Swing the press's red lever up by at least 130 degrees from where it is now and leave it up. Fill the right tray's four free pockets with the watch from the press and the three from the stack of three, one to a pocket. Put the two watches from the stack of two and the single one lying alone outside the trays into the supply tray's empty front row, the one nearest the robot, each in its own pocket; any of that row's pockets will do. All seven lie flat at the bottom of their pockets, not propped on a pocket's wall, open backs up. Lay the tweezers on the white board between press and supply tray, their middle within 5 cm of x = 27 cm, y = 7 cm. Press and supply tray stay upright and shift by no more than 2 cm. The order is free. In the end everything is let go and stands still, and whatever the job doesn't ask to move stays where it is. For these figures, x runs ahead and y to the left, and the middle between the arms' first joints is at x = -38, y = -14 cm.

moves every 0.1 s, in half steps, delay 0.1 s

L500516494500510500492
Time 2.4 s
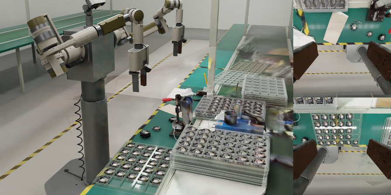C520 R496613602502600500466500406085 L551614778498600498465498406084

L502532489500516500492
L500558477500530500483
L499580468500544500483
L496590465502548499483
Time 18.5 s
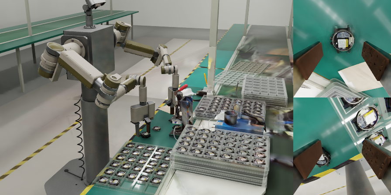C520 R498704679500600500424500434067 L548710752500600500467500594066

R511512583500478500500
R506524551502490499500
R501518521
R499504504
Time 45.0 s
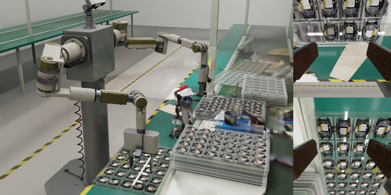C520 R497696573500600501405499531085 L596682787501600500464500407083

R526532478500500500492
R542556468500500500483
R553574460500502500483
R534564471498502501492
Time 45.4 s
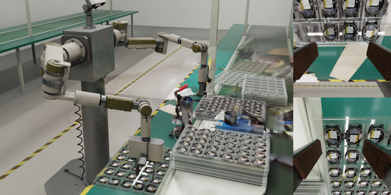C520 R504704566500600500405500532066 L596682787501600500464500407083

R514550493
R506534498
R506522498
R508510499
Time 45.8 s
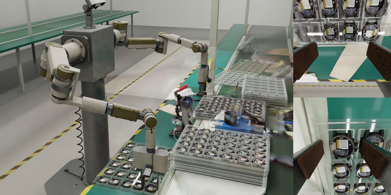C520 R508713563500600500405500533062 L596682787501600500464500407083

R510502498
R511500496
R511500496
R511498496
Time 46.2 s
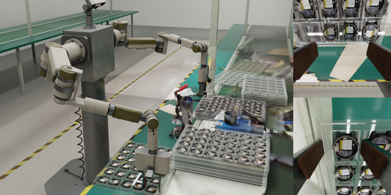C520 R510714562500600499405500532062 L596682787501600500464500407083

R510494498
R503480503
R498466505
R488442519502500499523
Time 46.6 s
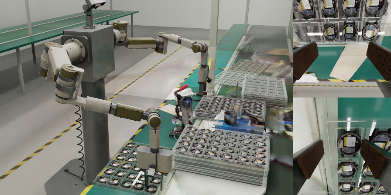C520 R511712563500600500405500531062 L596682787501600500464500407083

R478424527500500500523
R479430525500500500506
R484444521
R493470509
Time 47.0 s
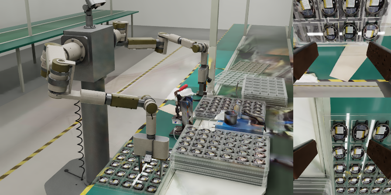C520 R507698568499600500405499531085 L596682787501600500464500407083

R500490500
R500500500
hold
hold
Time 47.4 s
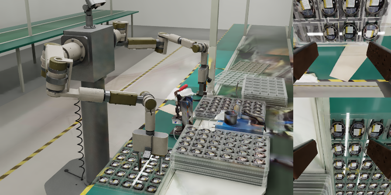C520 R507695569500600500405500532085 L596682787501600500464500407083

hold
hold
hold
hold
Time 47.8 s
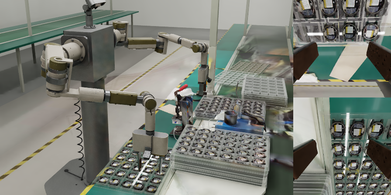C520 R507695569500600500405500532085 L596682787501600500464500407083

hold
hold
hold
hold
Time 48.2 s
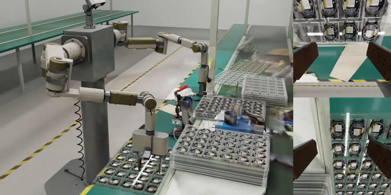C520 R507695569500600500405500532085 L596682787501600500464500407083

hold
hold
hold
hold
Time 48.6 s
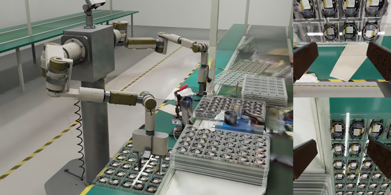C520 R507695569500600500405500532085 L596682787501600500464500407083

done
